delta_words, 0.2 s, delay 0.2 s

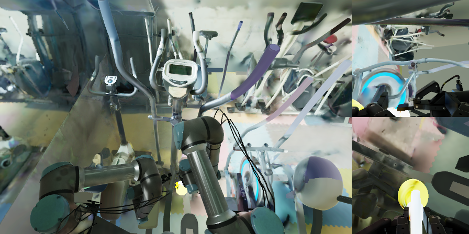R 75 1272 426, 0 100 0, 32 0 -95, 25. L -19 1235 454, 90 8 43, 12 -99 -8, 88. Camera 1912, 1 77 64, 100 -2 0

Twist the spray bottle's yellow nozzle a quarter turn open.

R right 0 close 25 L left 7 down 27 near 62 tipnear 5 cw 6 tipright 7
